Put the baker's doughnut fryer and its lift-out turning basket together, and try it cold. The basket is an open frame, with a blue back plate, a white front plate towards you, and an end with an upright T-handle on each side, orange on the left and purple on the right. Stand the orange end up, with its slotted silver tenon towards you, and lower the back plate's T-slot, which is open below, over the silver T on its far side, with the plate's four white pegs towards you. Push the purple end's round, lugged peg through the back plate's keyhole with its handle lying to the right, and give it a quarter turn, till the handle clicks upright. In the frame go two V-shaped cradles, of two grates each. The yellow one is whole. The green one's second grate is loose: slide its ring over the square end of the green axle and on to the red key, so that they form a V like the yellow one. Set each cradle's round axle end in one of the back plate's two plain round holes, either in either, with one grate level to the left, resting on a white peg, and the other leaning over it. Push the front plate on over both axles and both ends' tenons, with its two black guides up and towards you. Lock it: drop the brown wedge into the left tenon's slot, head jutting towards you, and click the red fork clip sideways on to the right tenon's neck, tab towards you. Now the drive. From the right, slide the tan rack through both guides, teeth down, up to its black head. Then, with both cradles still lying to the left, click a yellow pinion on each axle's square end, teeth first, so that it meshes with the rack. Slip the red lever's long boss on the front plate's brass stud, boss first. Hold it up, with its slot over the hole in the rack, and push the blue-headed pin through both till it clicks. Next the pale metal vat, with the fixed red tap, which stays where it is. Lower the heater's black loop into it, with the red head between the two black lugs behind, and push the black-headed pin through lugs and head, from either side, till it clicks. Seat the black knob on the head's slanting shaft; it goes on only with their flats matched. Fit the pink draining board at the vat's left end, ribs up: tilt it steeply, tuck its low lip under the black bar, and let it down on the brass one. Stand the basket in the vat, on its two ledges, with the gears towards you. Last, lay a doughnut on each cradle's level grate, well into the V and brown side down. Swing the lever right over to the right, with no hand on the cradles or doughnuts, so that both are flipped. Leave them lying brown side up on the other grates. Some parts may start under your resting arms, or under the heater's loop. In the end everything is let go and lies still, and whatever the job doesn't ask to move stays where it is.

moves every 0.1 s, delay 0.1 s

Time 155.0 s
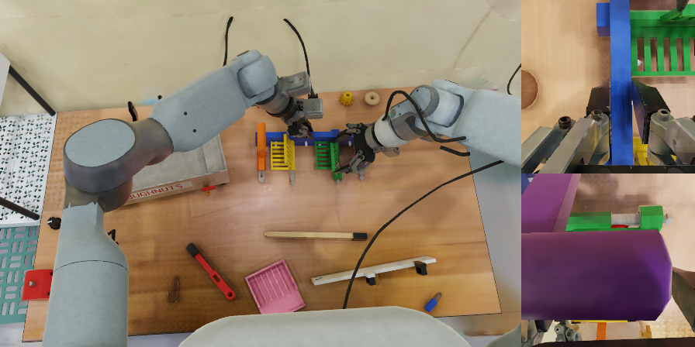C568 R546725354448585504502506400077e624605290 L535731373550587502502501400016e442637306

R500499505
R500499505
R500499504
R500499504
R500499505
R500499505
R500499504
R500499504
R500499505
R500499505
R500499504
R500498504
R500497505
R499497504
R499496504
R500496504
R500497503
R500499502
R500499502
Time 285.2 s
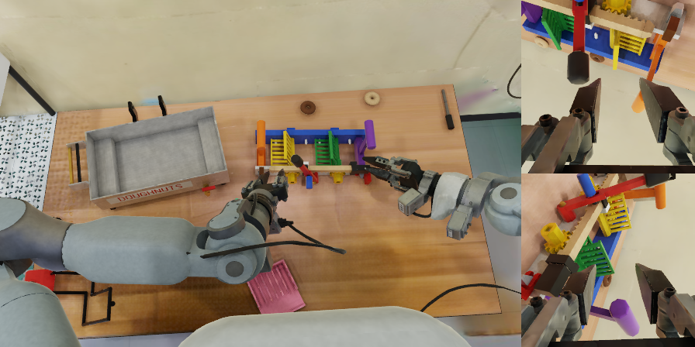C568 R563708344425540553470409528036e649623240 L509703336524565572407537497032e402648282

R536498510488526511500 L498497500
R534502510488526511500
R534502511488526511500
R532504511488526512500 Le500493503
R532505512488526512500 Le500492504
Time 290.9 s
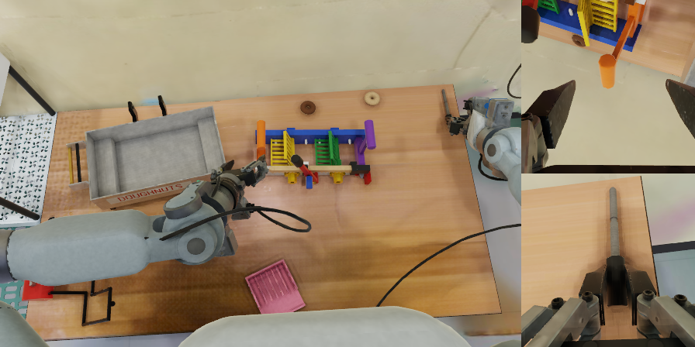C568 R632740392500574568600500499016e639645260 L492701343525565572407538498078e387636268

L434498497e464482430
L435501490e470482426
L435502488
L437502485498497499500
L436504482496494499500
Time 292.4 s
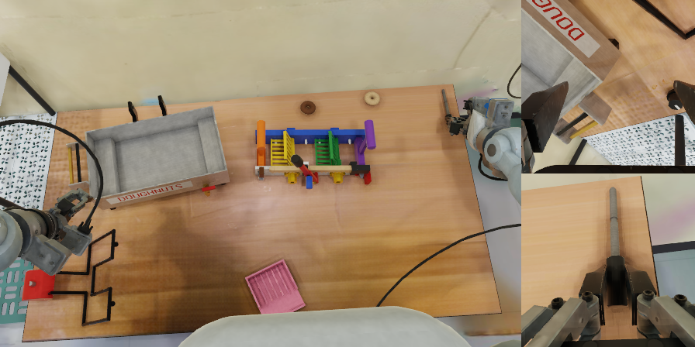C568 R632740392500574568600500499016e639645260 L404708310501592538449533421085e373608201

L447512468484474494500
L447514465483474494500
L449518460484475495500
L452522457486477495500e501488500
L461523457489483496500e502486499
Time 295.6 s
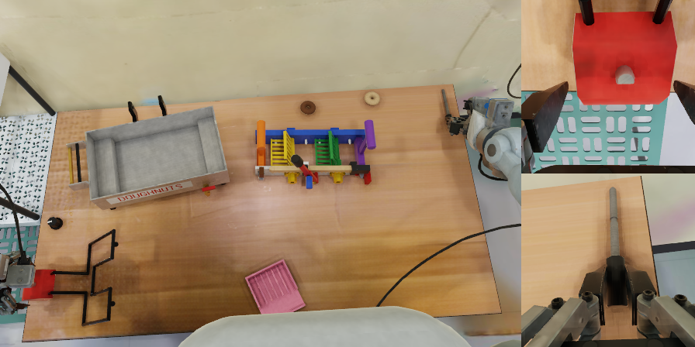C568 R632740392500574568600500499016e639645260 L372736276507600501509500400085e373606204

L500505499
L500502500500500501460
L500502500500500500460
L501501501500500500460
L501501500500500500460
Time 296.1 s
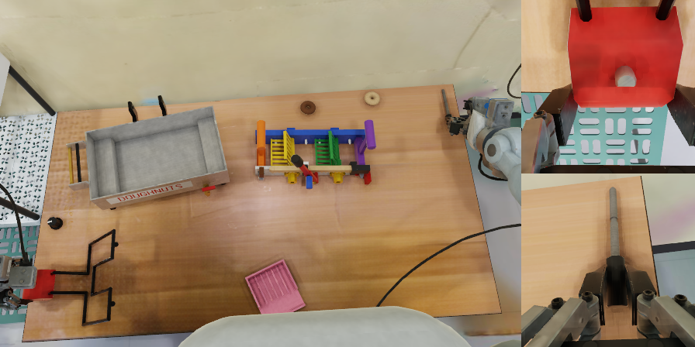C568 R632740392500574568600500499016e639645260 L371738276506600501510500400064e373606205

L501501500500500500460
L501501500500501500460
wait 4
R500493500 L501494500
R500486500 L501487500
R498473498501499500490 L503474506502501500490
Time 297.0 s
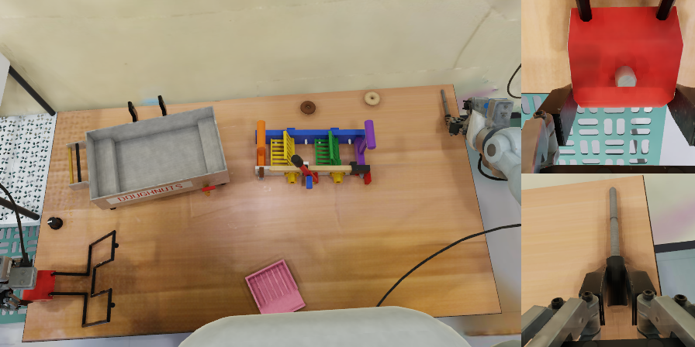C568 R631740392500574567600501499016e640644259 L371737275506600500509499400064e373606204

R497462496502498499490 L505465513504503500490
R484453489505492497490 L514457527508509502490
R470449483507486496490 L521454539512515504490
R457451480509479494490 L528453548513520505490
R449454481511475493490 L529455549513523507490e501497500
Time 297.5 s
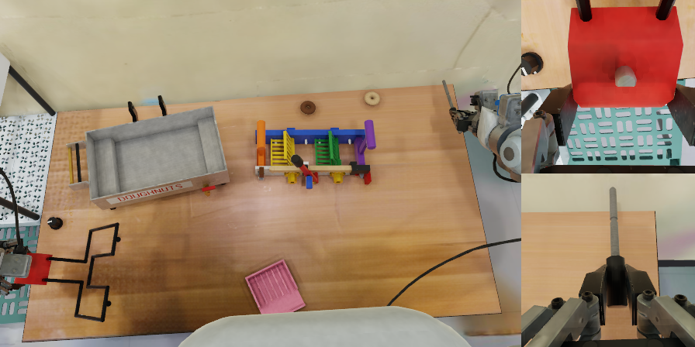C568 R624720386493569572599495514016e645633250 L376719286502599510493510401064e375603199

R445462483511473492490 L531456552514525509490e499499506
R444467485512472491490 L531460550512526510490
R445472489512471491490 L533462551512527511490
R447475491512471491490 L532462554513527513490
R449478495512472492490 L533464554512525514490
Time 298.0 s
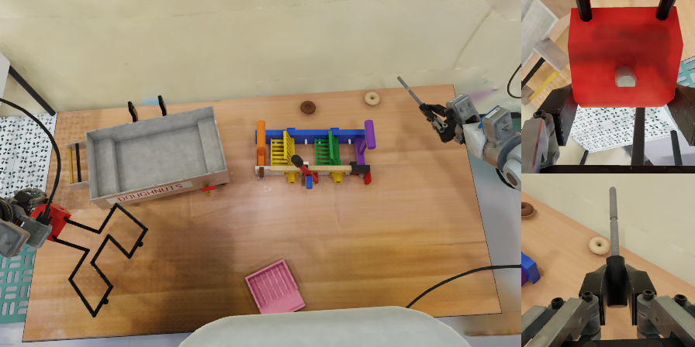C568 R596703378464556574577473558016e648625243 L389699311492595532447523418064e373606203

R448479497513472492490 L534466555512524515490
R447482499513471491490 L534467556512523515490
R447484501513472491490 L534468556512522514490
R445484504513472492490 L534471557512519513490
R442485504513472492490 L533474557511516513490
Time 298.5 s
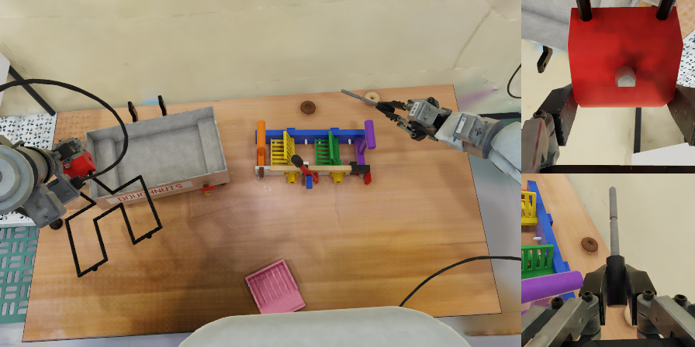C568 R567696374435549558532448579016e646631250 L404685339485583554413515453064e371620221

R440487507512474492490 L532478558510513511490e511542551
R437489508512476493490 L532480559510511510490e516542551
R436492510510480495490e474527541 L531491558508508507490
R437496510508483495490e471525541 L530497558506506505490
R437497512505490498490 L526510555503502503490
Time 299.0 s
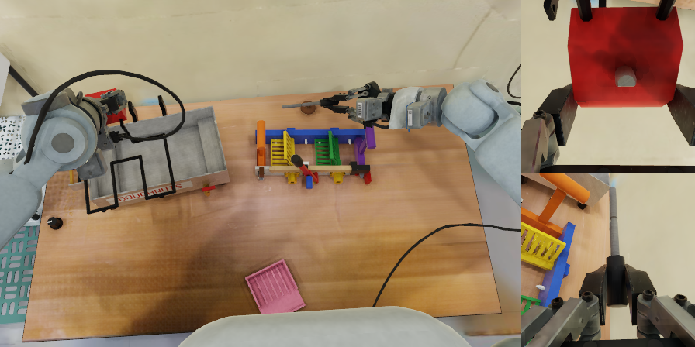C568 R533694374421550535489432572016e635642269 L421678369484570569403502475064e377638247

R438499513503496499490 L523521551500500501490
R438505513 L514528534498499501490
R437507514 L504527520498498501490
R438510516 L498527510e504500507
R440513518 L498528505e500499501
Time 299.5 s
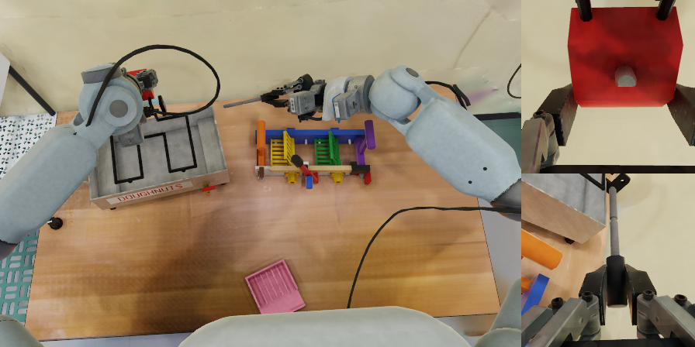C568 R500696379419550531482430569016e617652286 L430690387483570569403500476064e388648264

R443517521e451520526 L495521503
R445521523e447519524 L496515503
R454523524 L498507502
R463524524
R479517520 L499496502
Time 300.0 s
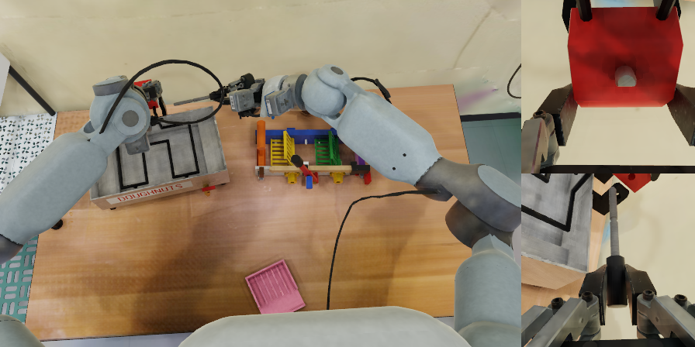C568 R470707387419550530482429568016e594660298 L429699388482571568403499476064e388648264

R490511514 L499496502
R499504510 L499496502e498494502
R500500505 L499496502e498494502
R501497503 L499497501
R501497502
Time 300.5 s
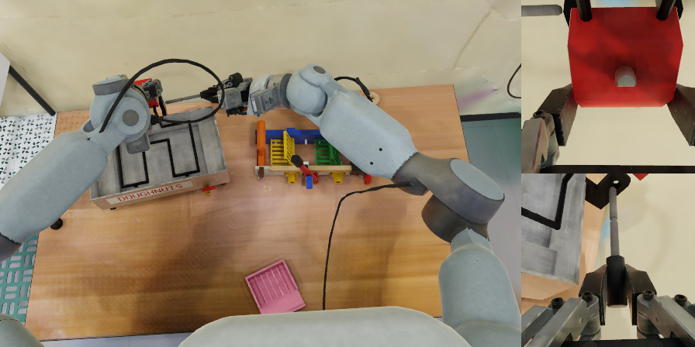C568 R465711391419551531482430569016e585661301 L429699388482571569403499476064e388647265

R501497502
R501497503
R501497503
R501497502
R501497502
R501498502
R501498502
R501498502
R501498502
R501498502 L500502500
R501498502 L499504500
R501498502 L499506500
R501498501 L499509499
R501498501 L500511499
R501499501 L500511499
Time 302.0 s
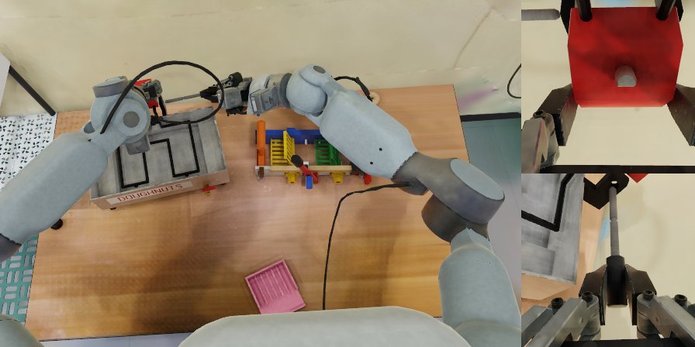C568 R465711391419550531483429569016e585661301 L429700389482570569403500475064e388647265

R501499501 L501511500
R501499501 L500510500
R501499501 L500509499
L500507499
L500508499
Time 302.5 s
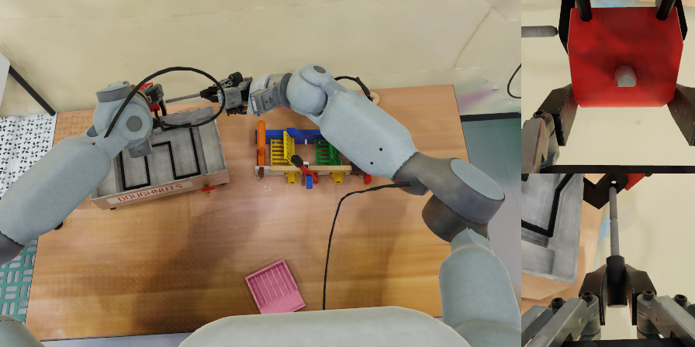C568 R465711391419550531483429569016e585661301 L429704389482570569403500475064e388648264

L500509499
L500508499
L500506500
L500503500
L500502500
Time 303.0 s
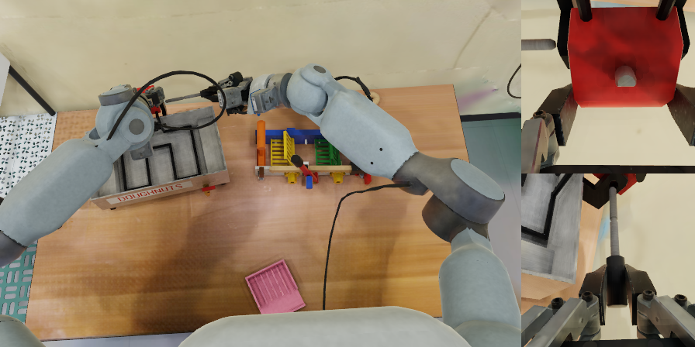C568 R465711391419550531483429569016e585661301 L429706389482570569403500475064e388649264

L500502499
L500502499
L500502500
L500502500
L500502499
hold
L500502500
hold
L500502499
hold
L500503499499499499490
L500503499
L500502500
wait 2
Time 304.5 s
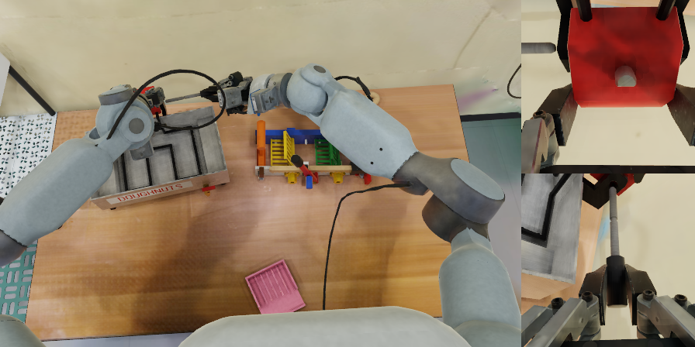C568 R465711391419550531483429569016e585661301 L429707388482571568403500475064e388649264

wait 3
R501499500 L500499500
hold
R499499500
R497500499
R495500499
R493500498
R492500498
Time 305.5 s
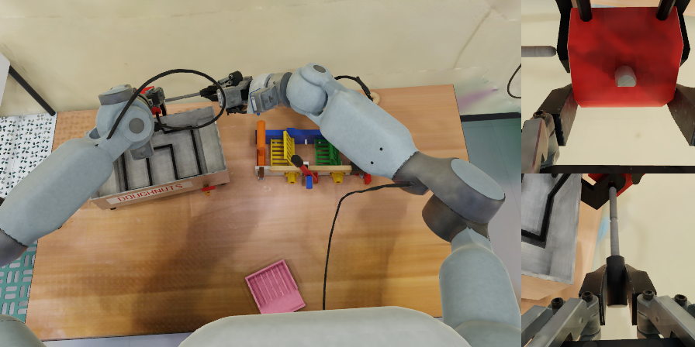C568 R465710392419550532483429569016e585660301 L429707388482571568403500474064e388649264

R492501498
R491501497
R490501497
R489500497
R489500497
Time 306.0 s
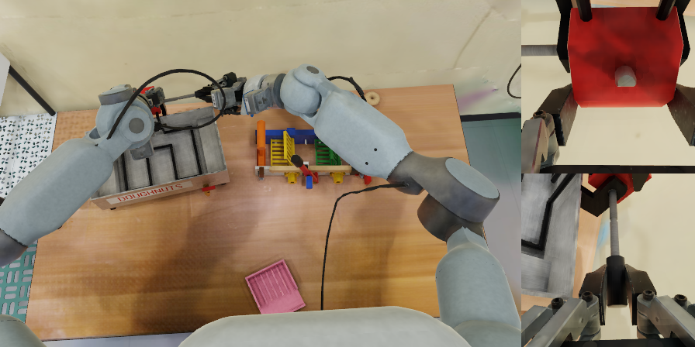C568 R461710391420550532483429569016e583661301 L429707388482571568403500474064e388649264

R487500497
R484500496
R487500497
R488500497
R487500497
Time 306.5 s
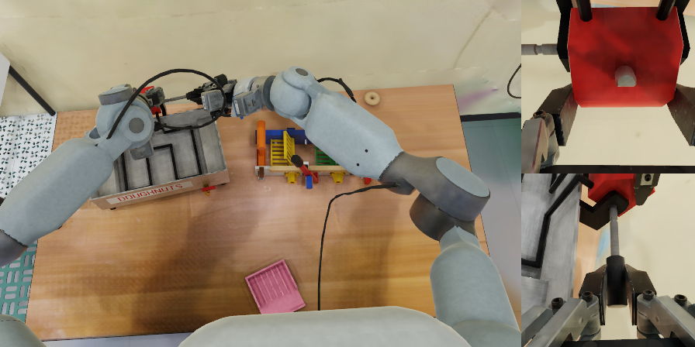C568 R456710389420550532483429569016e580661302 L429707388482571568403500474064e388649264

R487499497e495495504
R488499497e496495504
R489500497
R488500497
R491500498 Le499495502
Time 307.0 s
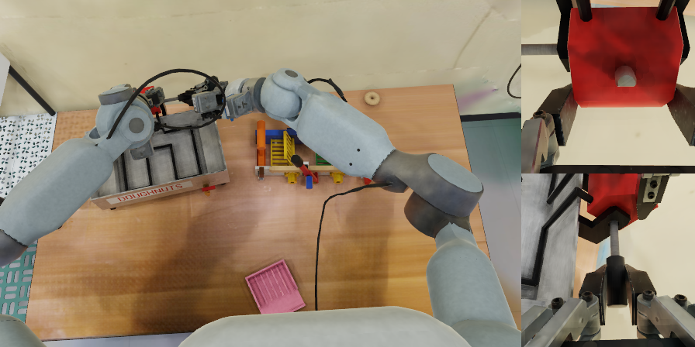C568 R451710388420550532483429569016e577660303 L429707388482571568403500474064e388649264

R491500498 Le499495502
R491499497
R491499497
R491499498
R492499498
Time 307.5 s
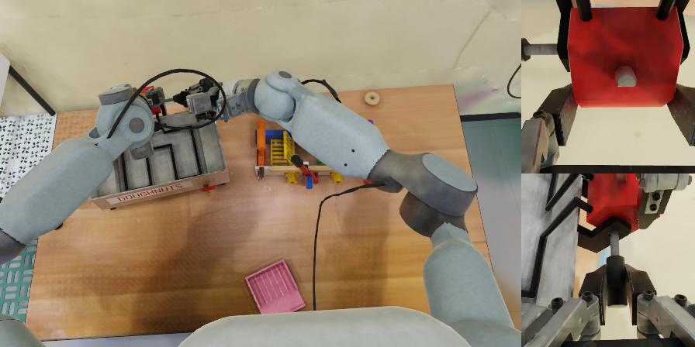C568 R448710387420550532483429569016e575660303 L429707388482571568403500474064e388648265

R494499498e499494504
R494499498e499494504
R493500498
R492499498
R492499498
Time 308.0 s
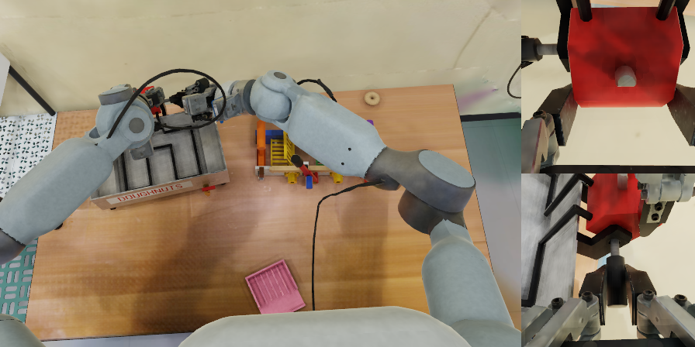C568 R446710387420550532483429569016e574659304 L429707388482571568403500474064e388648265

R493499498
R492499498
R492499497
R492499497
R492499498
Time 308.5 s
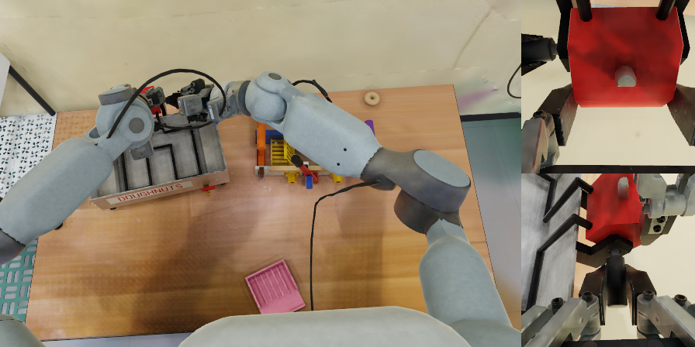C568 R444711386420550532483429569016e572659305 L429707388482571568403500474064e388648265

R493499498e498495503
R496499498e500495503
R498499499
hold
hold
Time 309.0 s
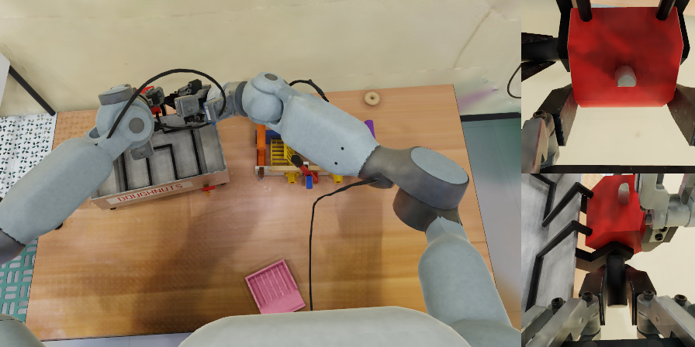C568 R442711386420550532483429569016e572658305 L429707388482571568403500474064e388648265

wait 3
R499499499500500501523 L500499500499500500522
R499499499500500501523 L500499500499500500522
R500500499500500500519 L500499501500500500519
R501503500500500499506 L500501500500500500506
R502503500
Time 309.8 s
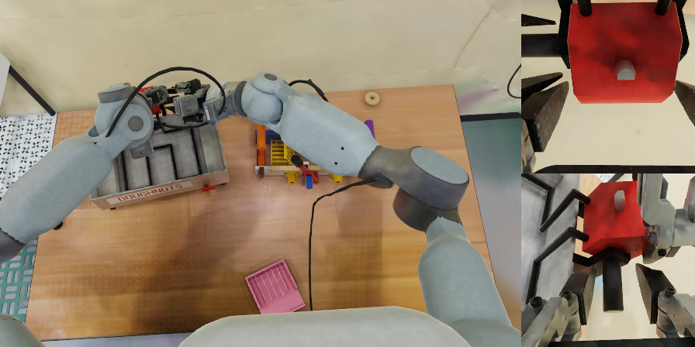C568 R441709386419549532483429568036e572658305 L429706388482571568403500475084e388648265

R502503500
R502503500
R502503500
R502503500
R502503500
R501503500
R501502500
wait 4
R506498497 L501496495
R511494495 L502491491
R520487491 L504482484
R524482487 L506475479
R531482479 L501468474502501499460
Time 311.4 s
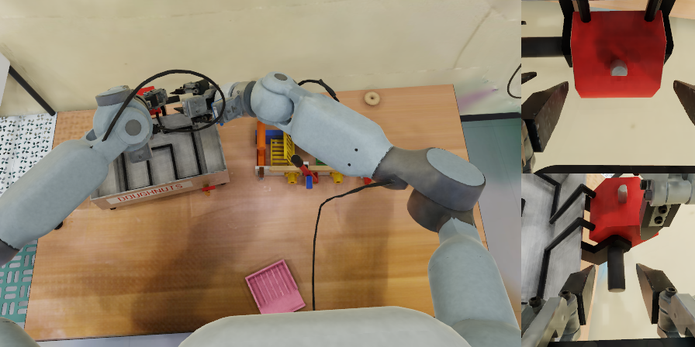C568 R449707384420551532483429569037e580657304 L429703383482572567403500474084e386646262

R534484470 L496463471504501499460
R534489464 L484461463504499499470
R532492462 L479464455503498498489
R521494470 L470469451502495499500
R512495480 L467475450500493499500
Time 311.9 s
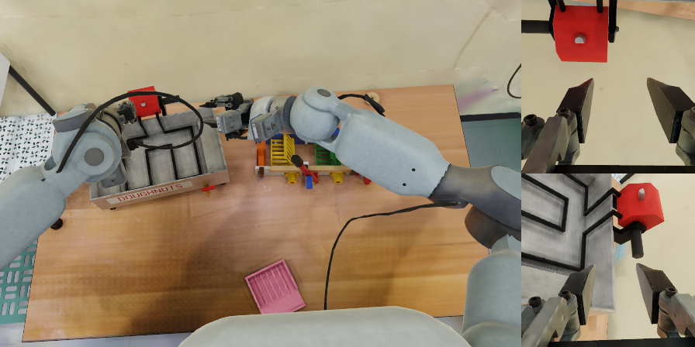C568 R468703371420551532483429569037e601656296 L421686365481569570405503470045e376636245

R503495490 L465485450497491500500e487475455
R501498497 L461491450495490501500e491475458
R499498500 L461503451492489501500
R499498500 L458509453490487502500
R499498500 L460521456488486500500
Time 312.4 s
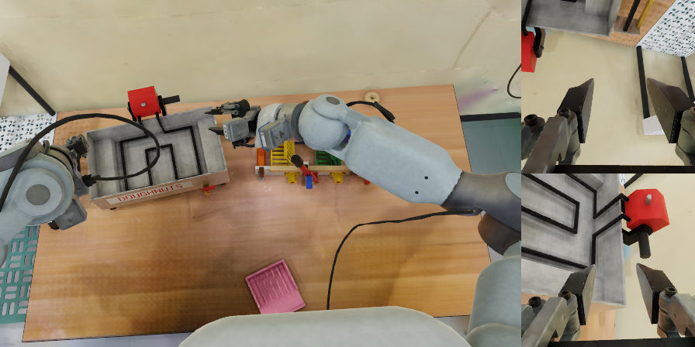C568 R470702367420551532482429568037e606656294 L401683339468575558412499453044e371623224

R499498500 L461529459488485498500
R499498501 L462541464487483495500
R499498501 L464547468487482493500
L469554474489479490500
L474558479491478487500
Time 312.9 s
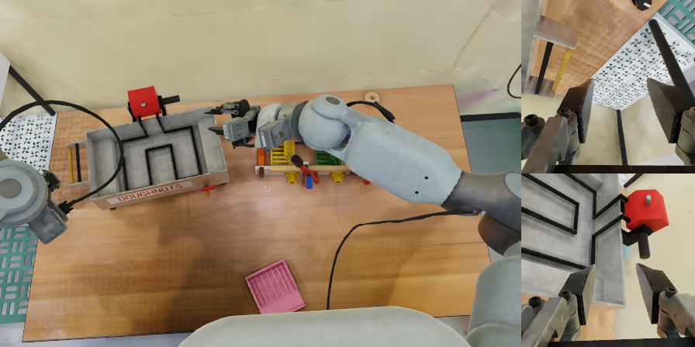C568 R470702367420550532482429568037e606656294 L384701320464588530429495430044e370619219

L480554484493480487500
L482547488495482489500
L489533494497488493500
L492522496498492496500
L498509498500497497500
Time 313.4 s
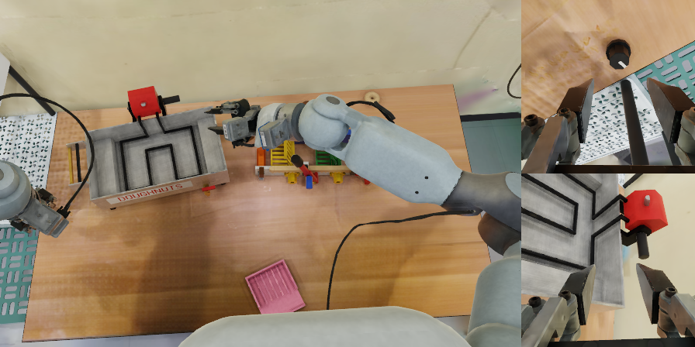C568 R470702367419550532483429568037e606656294 L377724314476596513452499412044e371622222

L498503498
hold
hold
hold
L499505500
L498510500
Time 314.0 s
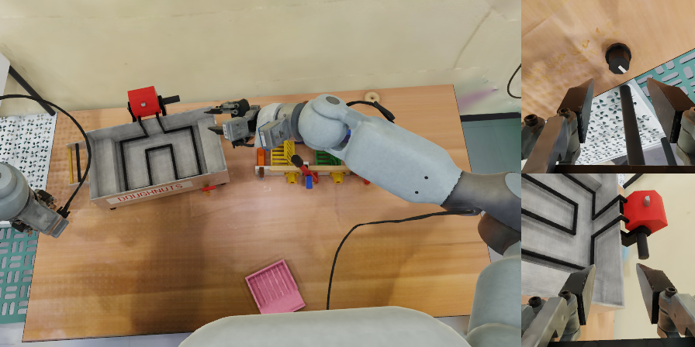C568 R470702367419550532483429568037e606656294 L377726314477597513453501412044e371623222

L497517501499501501500
L496522502499502501500
L497522502
L495519501
L496514501
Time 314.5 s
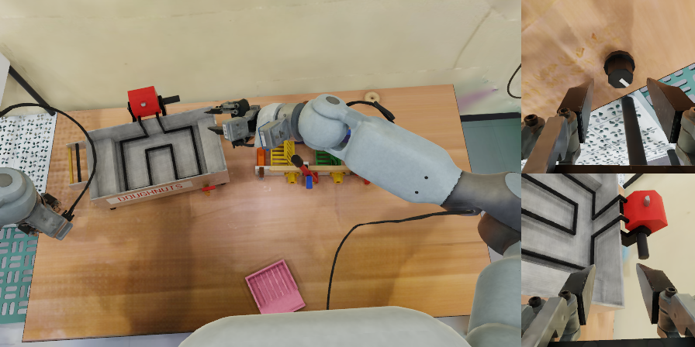C568 R470702367419550532483429568037e606656294 L375735315477597512451500413044e371626225

L497511500
L498507501
L500505501
L500502501500500500460
L500501500500500500460
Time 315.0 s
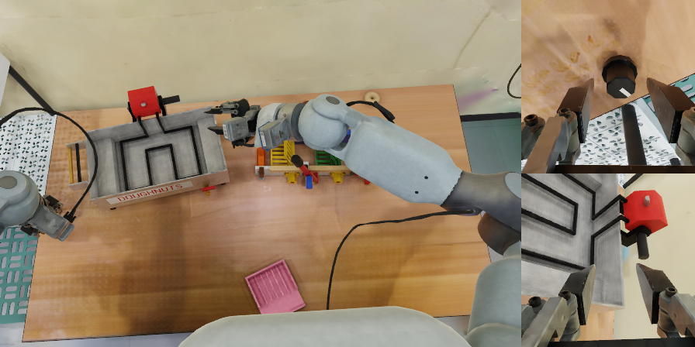C568 R470702367419550532483429568037e606656294 L374739315477597512452499412038e371628226

L500500500500500500467
L500500500500500500479
L500500500500500500479
L500500500500500500479
L500493500
L500486500
L502472504502503501490
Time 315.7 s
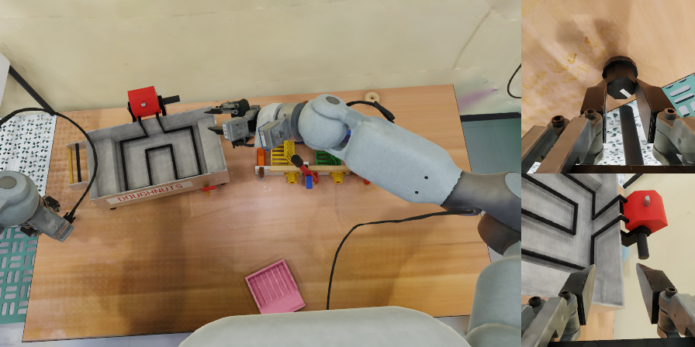C568 R470702367419550532483429568037e606656294 L374738314477597511452499412022e371627225

L505461507504506502490
L513448513508514506490
L520440518512522510490
L531441523513527512490
L535445524513528513490
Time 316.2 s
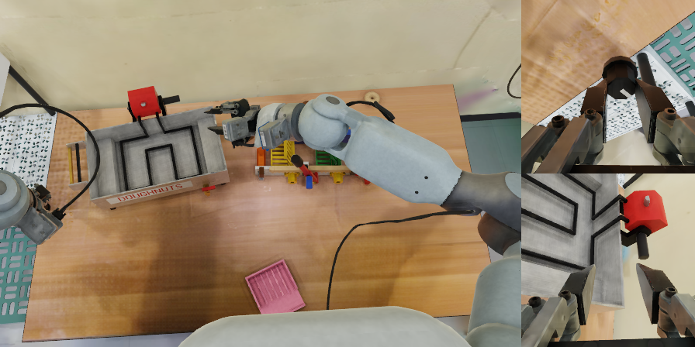C568 R470702367419550532483429568037e606656294 L377715319470591529433501426022e371618218

L540451526514529512490
L540454527513529513490
L544460529512529514490
L546463532513529514490
L549470535512528514490
